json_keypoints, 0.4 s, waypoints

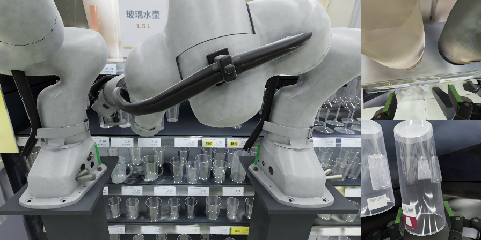R 305 306 157, 81 52 -26, -54 84 0, 66. L 245 516 392, 49 -1 -87, 0 -100 1, 88. Camera -521 0 357, 94 -1 -35, -1 -100 1
{"right": {"points": [207.7, 243.2, 188.4, 328.6, 269.1, 157.4, 282.1, 342.0, 157.4]}, "left": {"points": [186.3, 517.3, 496.9, 245.5, 462.1, 393.2, 245.2, 569.7, 391.6]}}

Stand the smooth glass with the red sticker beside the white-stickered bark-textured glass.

{"right": {"points": [292.6, 352.8, 175.7, 404.5, 396.6, 153.3, 379.9, 435.4, 153.6]}}
